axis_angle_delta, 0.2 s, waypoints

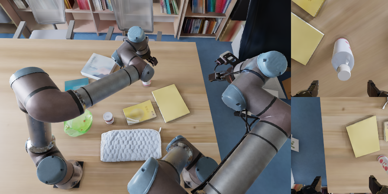R 376 -417 415, 47 2 -88, -2 100 1, 88. L 630 -83 247, 31 -22 -93, 58 82 0, 88. Camera -88 -49 1037, 50 -2 -86, 0 -100 2

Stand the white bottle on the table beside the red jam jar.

left position: 0.1 0.1 -1.1; rotation: 0.11 0.26 0.96 0.8
